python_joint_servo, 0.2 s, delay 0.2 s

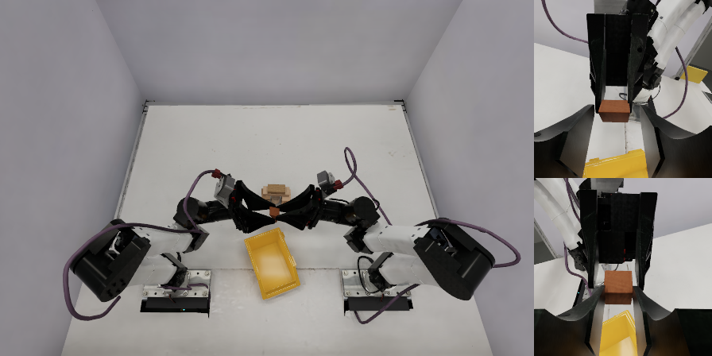R joints 41 72 11 78 -41 31, 141 -9 230, 8 97 21, 96 -2 -27, 29. L joints -37 72 11 82 49 -29, 143 23 236, 6 -97 23, -95 2 31, 49. Camera -169 29 963, 50 0 -87, 0 -100 0
right.servo_j([0.713, 1.263, 0.193, 1.368, -0.723, 0.544])
right.gripper.move(0.029)
left.servo_j([-0.644, 1.259, 0.201, 1.429, 0.853, -0.512])
left.gripper.move(0.049)

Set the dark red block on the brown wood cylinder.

right.servo_j([0.573, 1.130, 0.239, 1.092, -0.893, 0.465])
right.gripper.move(0.000)
left.servo_j([-0.427, 1.055, 0.157, 1.265, 1.031, -0.555])
left.gripper.move(0.050)
